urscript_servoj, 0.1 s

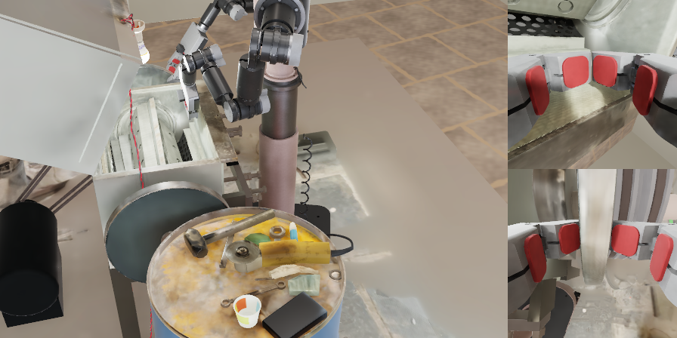R joints -89 76 -146 119 -12 -80 -144, 487 -246 27, 54 20 -82, 34 -94 -1, 14. L joints -97 -104 147 -99 -9 78 -82, 360 -32 28, 15 -58 -80, 32 -74 59, 0. Torso joints 206. Base. Head 24 60. Camera -98 2079 1378, 7 -79 -61, -100 -9 0
servoj([-1.5610, 1.3303, -2.5406, 2.0744, -0.2179, -1.3886, -2.5120]) # right
rq_move(220) # right
servoj([-1.6867, -1.8065, 2.5692, -1.7218, -0.1607, 1.3694, -1.4310]) # left
rq_move(255) # left
set_torso([0.206])
set_base([0.000, 0.000, 0.0000])
set_head([0.4173, 1.0467])

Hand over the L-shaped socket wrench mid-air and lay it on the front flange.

servoj([-1.6108, 1.3122, -2.5380, 2.0862, -0.2564, -1.3457, -2.5099]) # right
rq_move(222) # right
set_base([0.000, 0.000, 0.0002])
